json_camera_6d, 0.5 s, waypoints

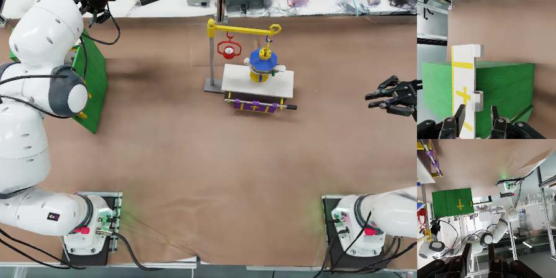R 488 -114 743, -97 17 19, 7 89 -45, 24. L -479 -450 963, -66 37 66, 73 8 68, 36. Camera 1051, -2 -32 -95
{"right": {"position": [0.488, -0.114, 0.743], "rotation": [0.242, 0.424, 0.873, 0.069, 0.890, -0.452], "gripper": 0.024}, "left": {"position": [-0.479, -0.450, 0.963], "rotation": [-0.195, -0.927, 0.320, 0.727, 0.082, 0.681], "gripper": 0.036}}

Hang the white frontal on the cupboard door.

{"right": {"position": [0.487, -0.114, 0.742], "rotation": [0.238, 0.425, 0.874, 0.067, 0.890, -0.451], "gripper": 0.024}, "left": {"position": [-0.480, -0.459, 0.964], "rotation": [-0.181, -0.932, 0.315, 0.714, 0.096, 0.694], "gripper": 0.036}}
